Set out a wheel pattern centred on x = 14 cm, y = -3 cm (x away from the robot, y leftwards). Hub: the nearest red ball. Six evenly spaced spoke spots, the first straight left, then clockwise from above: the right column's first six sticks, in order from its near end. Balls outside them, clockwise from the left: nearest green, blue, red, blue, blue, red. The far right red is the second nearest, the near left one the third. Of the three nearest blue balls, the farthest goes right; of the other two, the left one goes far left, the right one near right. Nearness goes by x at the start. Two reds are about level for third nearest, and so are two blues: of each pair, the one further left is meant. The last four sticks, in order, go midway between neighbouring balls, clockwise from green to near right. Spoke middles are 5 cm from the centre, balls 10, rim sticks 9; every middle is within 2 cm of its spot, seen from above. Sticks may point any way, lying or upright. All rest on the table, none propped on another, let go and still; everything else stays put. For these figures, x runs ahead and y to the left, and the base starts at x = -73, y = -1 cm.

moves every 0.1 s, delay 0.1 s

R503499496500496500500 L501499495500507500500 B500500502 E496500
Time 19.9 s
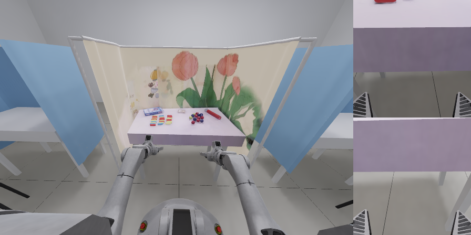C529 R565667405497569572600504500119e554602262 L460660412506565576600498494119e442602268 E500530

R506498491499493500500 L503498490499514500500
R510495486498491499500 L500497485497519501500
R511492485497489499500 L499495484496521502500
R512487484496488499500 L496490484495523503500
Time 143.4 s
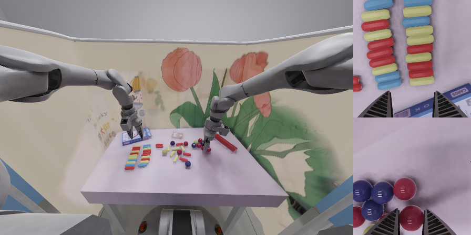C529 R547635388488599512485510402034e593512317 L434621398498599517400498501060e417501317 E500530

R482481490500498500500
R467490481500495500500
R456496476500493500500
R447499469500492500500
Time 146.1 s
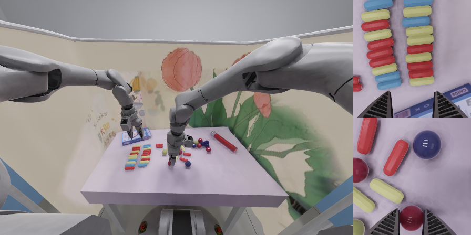C529 R492641361485598508515511402034e565514324 L434621398498599517400498501060e417501317 E500530

R500500500500500500509
hold
hold
hold
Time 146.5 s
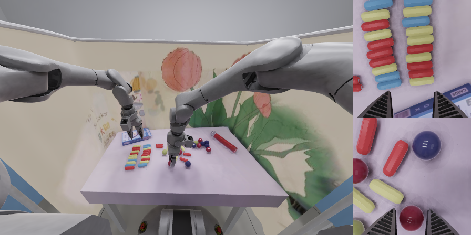C529 R492641361485599508515510402043e566514324 L434621398498599517400498501060e417501317 E500530

hold
R500493500
R500487500
R500478500
R500471499
R502475502500505500500
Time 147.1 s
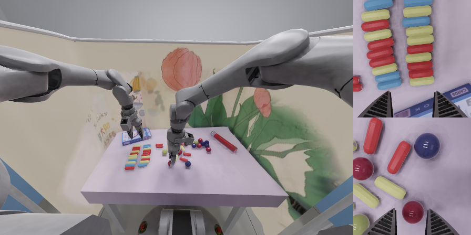C529 R492635361485598508516511402043e566511323 L434621398498599517400498501060e417501317 E500530

R505481504499509500500
R509490509498516501500
R511495514499522501500
R516500516498529501500
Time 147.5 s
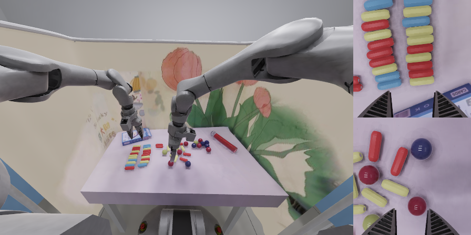C529 R494629364485598509499509400043e568508323 L434621398498599517400498501060e417501317 E500530

R519501517496534502500
R523501520495539502500
R524501522496542502500
R525501524496544502500
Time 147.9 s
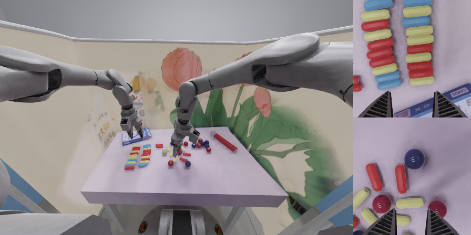C529 R501629371487598512449504414043e571514324 L434621398498599517400498501060e417501317 E500530

R526500525495546502500
R527501528496548503500
R526500530496549503500
R527499530496549503500
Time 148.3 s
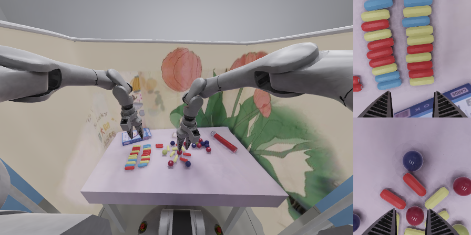C529 R510629379491599512409497458043e575517323 L434621398498599517400498501060e417501317 E500530

R525500529497548503500
R525501527497545502500e514514498
R524501524496543502500e510516499
R520502520496540503500
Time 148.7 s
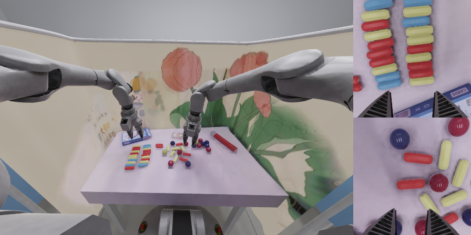C529 R522628390495599512404493525043e581520322 L434621398498599517400498501060e417501317 E500530

R519501519497536502500
R515500516497530502500
R512500514498525502500
R507501509499517502500
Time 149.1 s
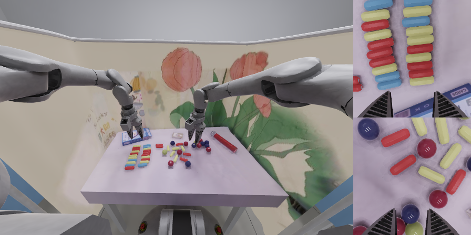C529 R531629397497600508433492573043e582524322 L434621398498599517400498501060e417501317 E500530

R504500506499511501500
R501500503499505501500
R498500501
R497500499
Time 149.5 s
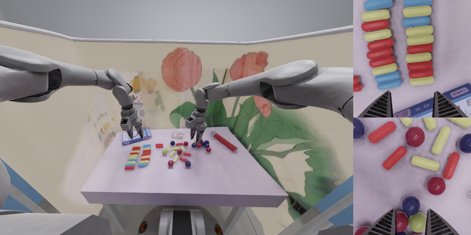C529 R533629399498600507443493582043e581526322 L434621398498599517400498501060e417501317 E500530

R497499499
R497499499
R498499500
R498499500
hold
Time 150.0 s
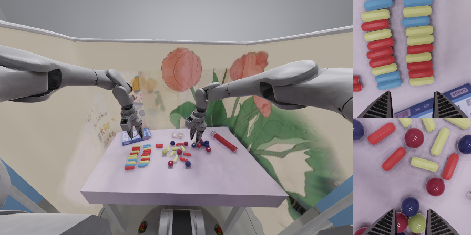C529 R533629399497600507443492582043e581526323 L434621398498599517400498501060e417501317 E500530

hold
R499510500500504500500
R499520501500508500500
R500526502501506499500
R501527501
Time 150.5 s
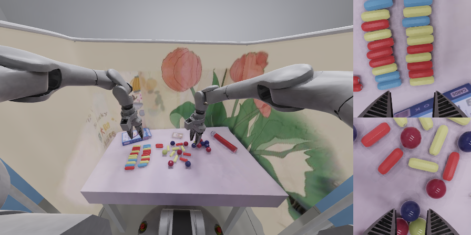C529 R532632399497600507447492585043e580528323 L434621398498599517400498501060e417501317 E500530

R503521501
R505514502
R504507502
R503503501
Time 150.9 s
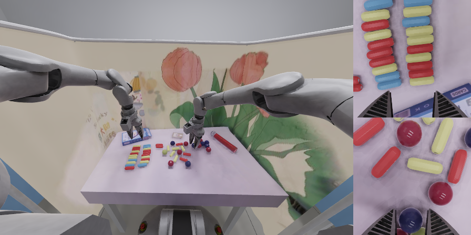C529 R531640399497600507449492586043e579532323 L434621398498599517400498501060e417501317 E500530

R503501502
R503501502
R503501502
R503501502
R502501501
hold
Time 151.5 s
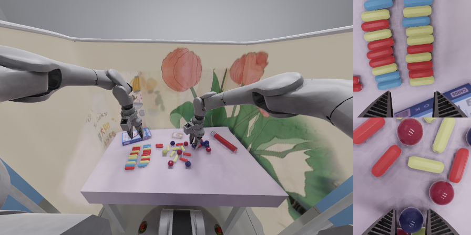C529 R532641399498600508449492586043e579533323 L434621398498599517400498501060e417501317 E500530

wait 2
R501500500500500500495
R500500500500500500495
R500500500500500500491
R500500500500500500491
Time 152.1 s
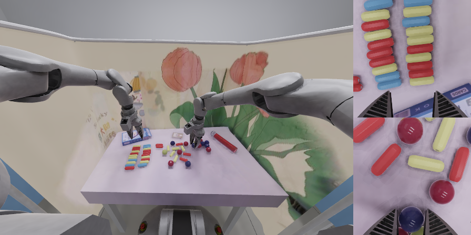C529 R532641399498600508449492586036e579533323 L434621398498599517400498501060e417501317 E500530

R500500500500500500491
R500500500500500500495
R500500500500500500495
R500493500500500500495
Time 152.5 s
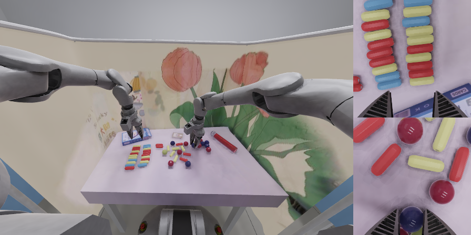C529 R532641399498600508449492586033e579532323 L434621398498599517400498501060e417501317 E500530

R500487500500500500506
R501477501
R500470500
R498473482500502501500
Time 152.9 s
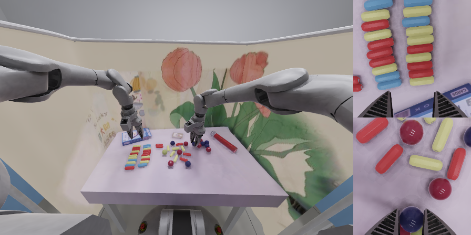C529 R533637399498600508448492585033e580530323 L434621398498599517400498501060e417501317 E500530

R496480463
R499491458
R500499461500502500500
R501511477
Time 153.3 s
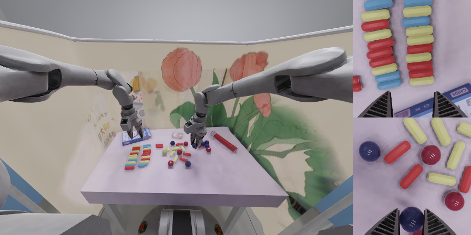C529 R531631385498600508450492586033e589520320 L434621398498599517400498501060e417501317 E500530

R501518493
R501522499
R501522500
R500515500
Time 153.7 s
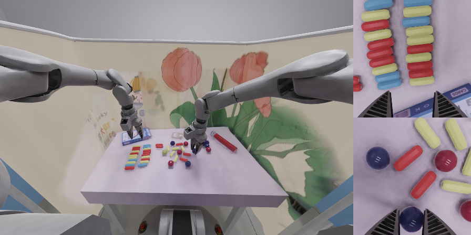C529 R531637382498600508451492587033e590521319 L434621398498599517400498501060e417501317 E500530

R500510499
R500505500
hold
hold
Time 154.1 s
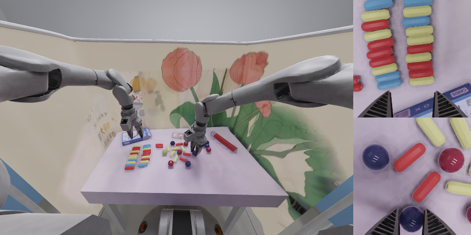C529 R531641381498600508451492587033e590523320 L434621398498599517400498501060e417501317 E500530

hold
R500500501500500500514
R500500500500500500509
hold
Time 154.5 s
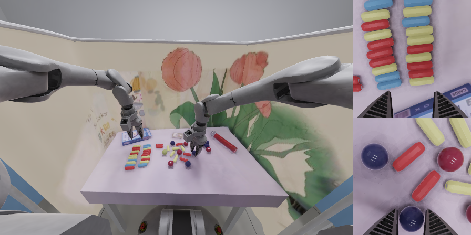C529 R531641382498600508451492587040e590523320 L434621398498599517400498501060e417501317 E500530

hold
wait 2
R500493500 L505501500
R500485500 L511503500501501500500
R500474500 L523506501503501500500
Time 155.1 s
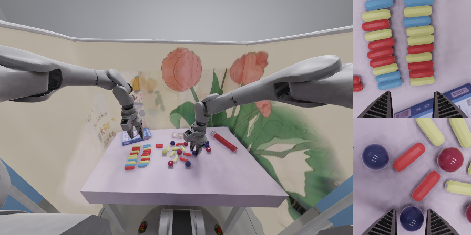C529 R531640382498600508451492587042e590522320 L435621398498599517400498501060e417501317 E500530

R499467500 L530507501504500500500
R512469504500499499500 L537508501505500499500
R527474507501498497500 L541509502505500499500
R548481510501496495500 L543509501505500500500
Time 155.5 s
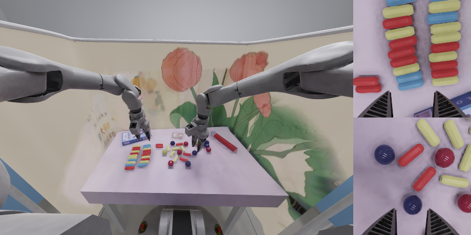C529 R535629382499600507449493586042e593517318 L448625398498597523400498501060e416502317 E500530

R561485511501494493500 L544511500505500500500
R566486513501494492500 L541510499504501500500
R564485513501494493500 L537510499503501500500
R549488511501496495500 L527507499e506509505
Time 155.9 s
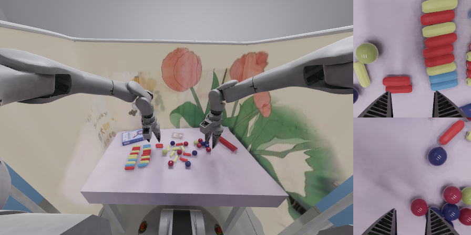C529 R560625385509599508441499581042e600512313 L464628398498596529400498502060e419503319 E500530

R535491508501498496500 L519505498502500500500e502508503
R517494504 L507506497
R506496502 L502503499
R501497501
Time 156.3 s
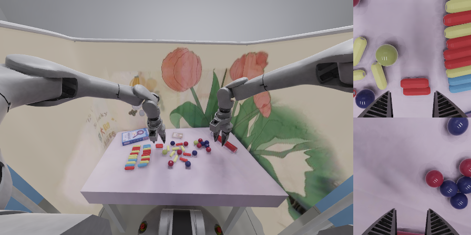C529 R571622387514599509439501579042e604511310 L471629397499595531400498502060e421505320 E500530

R501498501
R502498501
R502498501
hold
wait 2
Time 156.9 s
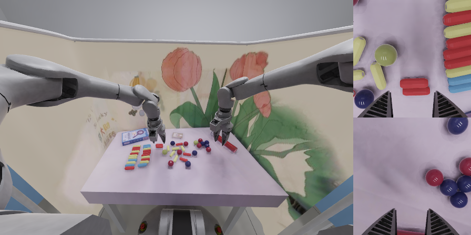C529 R572622387514599509439501579042e604511310 L470630397499595532400498502060e421506321 E500530

hold
L499510501500498500500
L498520503500496500500
L498525502499497500500
L500526501
L500519500
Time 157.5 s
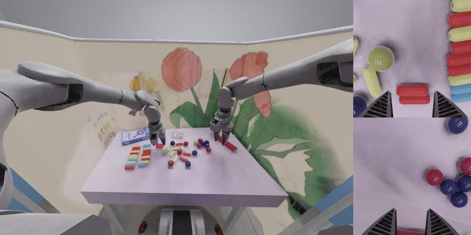C529 R572622387514599509439501579042e604511310 L470637398497595531400498498060e422509322 E500530

L500513500
L501505501
hold
hold
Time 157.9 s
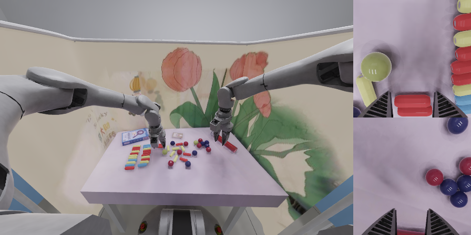C529 R572622387514599509439501579042e604511310 L470642398497595531400498498060e424512323 E500530

hold
L500500501500500499495
L500500501500500499495
L499500500500500500491
L500500500500500500491
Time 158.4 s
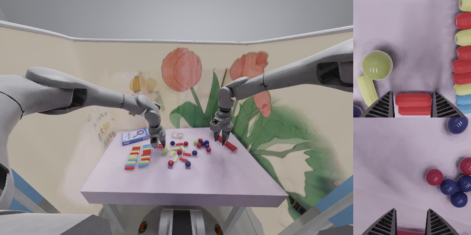C529 R572622387514599509439501579042e604511310 L470642398498595531400498498055e424512323 E500530

L500500500500500500491
L500500499500500500491
L500500500500500500495
L500500500500500500495
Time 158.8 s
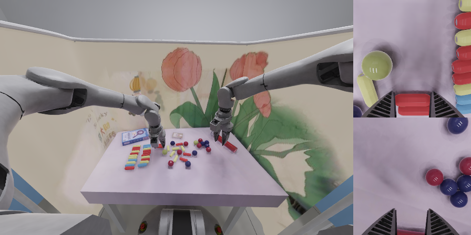C529 R572622387514599509439501579042e604511310 L470642398498595531400498498050e423512323 E500530

L500493500500500500495
L500487500500500500506
L501477500
L501471500
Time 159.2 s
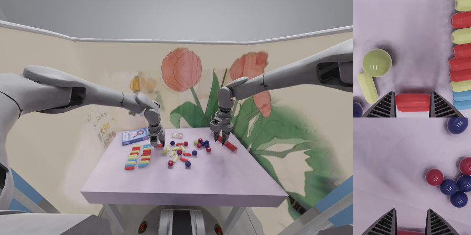C529 R572622387514599509439501579042e604511310 L469639398497595531400498498050e423510323 E500530

L515474500500501500500
L529480499500503500500
L551489496500506499500
L565496496501507499500
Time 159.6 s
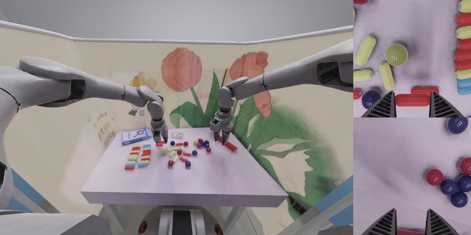C529 R572622387514599509439501579042e604511310 L477630398498595531400498501050e426506323 E500530

L576500495500507500500
L581502493499508500500
L578502493500508500500e552514509
L572502492500508500500e552515505
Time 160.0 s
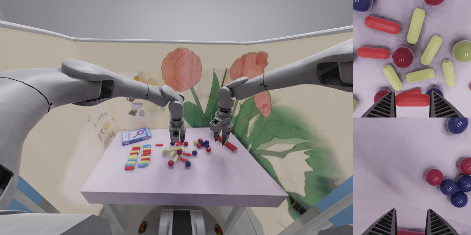C529 R572622387514599509439501579042e604511310 L507629396502595532401499511050e444508326 E500530

L553504492499506501500
L538502494499504501500
L520501495
L507501496
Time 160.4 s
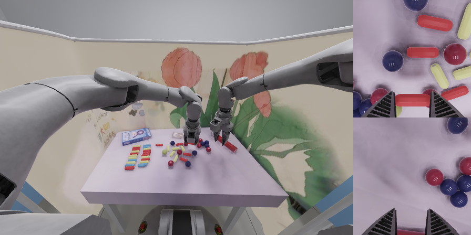C529 R572622387514599509439501579042e604511310 L526629394504595531402498518050e459512327 E500530

L501501498
L501500498
L501500498
L501500498
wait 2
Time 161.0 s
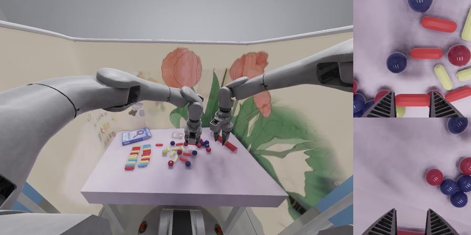C529 R572622387514599509439501579042e604511310 L527630393504595531402498518050e460512327 E500530

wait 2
L501510500500495500500
L501520500500491500500
L501526499500493499500
L500527499
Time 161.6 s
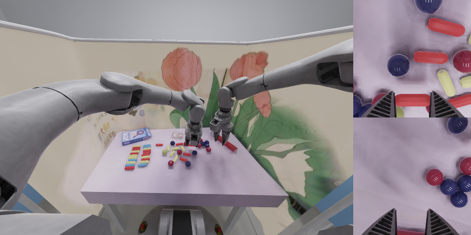C529 R572622387514599509439501579042e604511310 L527634393502595531401498511050e462515327 E500530

L500520501
L500513501
L500506502
L500503503
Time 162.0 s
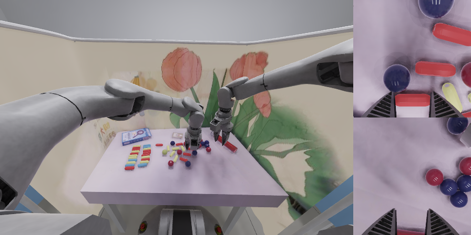C529 R572622387514599509439501579042e604511310 L527641392502595530400499510050e463519327 E500530

L500501503
L500501502
hold
hold
hold
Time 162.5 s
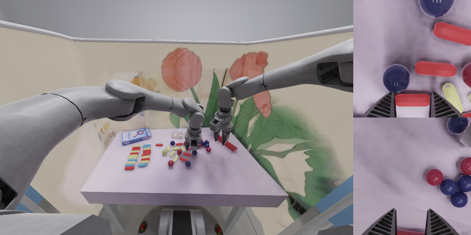C529 R572622387514599509439501579042e604511310 L527642393502595531400499510050e463519327 E500530

hold
hold
hold
L500500500500500500514
L500500500500500500511
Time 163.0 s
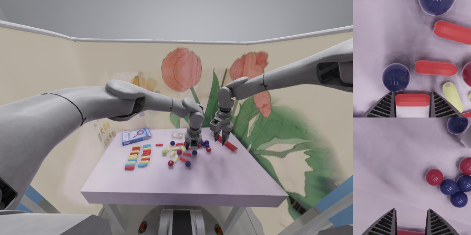C529 R572622387514599509439501579042e604511310 L527642393502595531400499509052e463520327 E500530

L500500500500500500506
hold
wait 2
L500493500
L500487500
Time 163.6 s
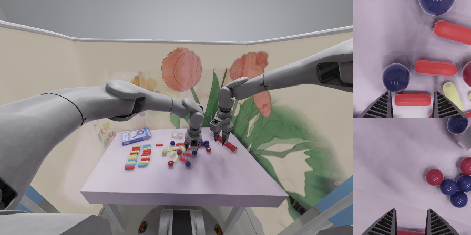C529 R572622387514599509439501579042e604511310 L527642393502595531400499510060e463519327 E500530

L499477501
L499471501
L489475502
L479481503499499500500
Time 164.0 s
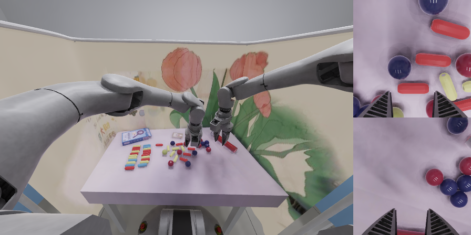C529 R572622387514599509439501579042e604511310 L527634393502595531400499509060e461515327 E500530

L461489505497497501500
L449495508497497501500e472488499
L438498509497496500500
L435495510496496499500
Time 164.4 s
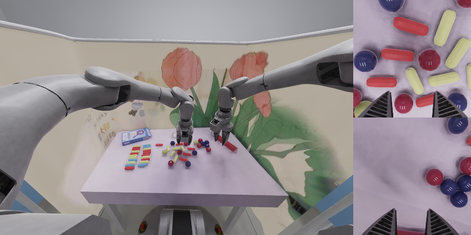C529 R572622387514599509439501579042e604511310 L510631396500596528400498506060e451511327 E500530

L431496511496496500500
L430497512496496500500
L436497511497496500500
L442497510497496500500
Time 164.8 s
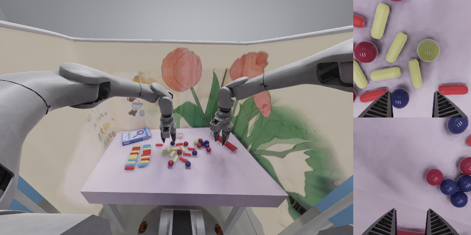C529 R572622387514599509439501579042e604511310 L484631401499597522400499501060e439509326 E500530

L459497507498497500500
L472497505
L487498502
L494497501
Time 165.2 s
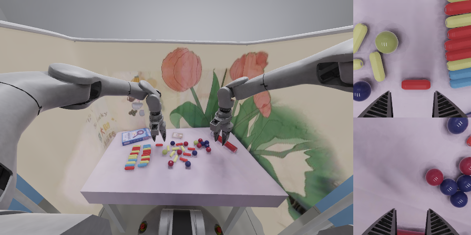C529 R572622387514599509439501579042e604511310 L470631403498598520400498498060e434510326 E500530

L498497500
L499498500
Le499504500
hold
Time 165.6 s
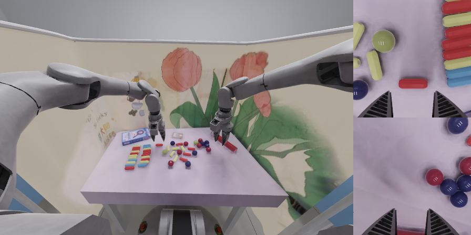C529 R572622387514599509439501579042e604511310 L469631404498598520400498498060e433509326 E500530

L498501498
hold
hold
hold
